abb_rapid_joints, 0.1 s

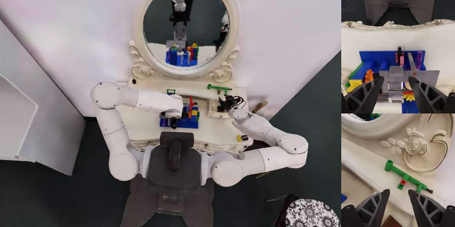R joints 40 -15 -72 -112 77 -3 -15, 508 -290 154, 85 25 -47, 40 -88 25, 34. L joints -42 -70 34 -122 -11 0 -56, 331 5 193, 25 -3 -97, 2 100 -2, 43. Camera -199 12 1242, 47 2 -88, 6 -100 1
T_ROB_R: MoveAbsJ [40.4,-15.2,-71.7,-112.2,76.9,-3.4,-15.5], vmax, fine, tool0;
T_ROB_R: g_MoveTo 34.4;
T_ROB_L: MoveAbsJ [-42.2,-69.8,33.7,-121.9,-10.9,0.0,-56.3], vmax, fine, tool0;
T_ROB_L: g_MoveTo 42.6;

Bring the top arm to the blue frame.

T_ROB_R: MoveAbsJ [34.0,-18.2,-69.0,-111.2,81.0,-9.6,-19.7], vmax, fine, tool0;
T_ROB_R: g_MoveTo 33.4;
T_ROB_L: g_MoveTo 42.9;
